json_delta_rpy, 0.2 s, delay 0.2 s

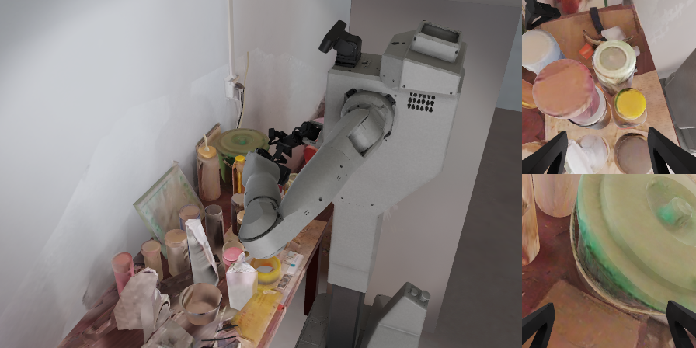R 439 -235 187, 78 2 -63, 32 -87 37, 89. L 293 66 292, -7 -69 -72, -98 19 -8, 64. Camera -231 1540 1373, 31 -77 -56, -93 -37 0

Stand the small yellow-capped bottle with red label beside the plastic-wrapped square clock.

{"left": {"position": {"x": -4.7, "y": 1.3, "z": -4.1}, "rotation": {"roll": 0.0, "pitch": 0.7, "yaw": 0.9}, "grip": 0.72}}
